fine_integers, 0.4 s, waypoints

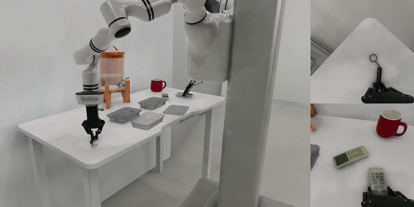R 317 -421 26, 50 6 -87, 13 -99 0, 43. L 320 395 15, -1 0 -100, 79 61 -1, 12. Camera -394 1014 425, 53 -80 -28, -83 -56 0
31678,-42053,2566,-29983,-1952,-8061,4328,31995,39537,1462,-13871,-28153,84,1174

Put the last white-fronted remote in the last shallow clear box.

32158,-38311,9300,-29739,-3599,-8112,2966,32167,39707,7278,-13895,-28141,26,0
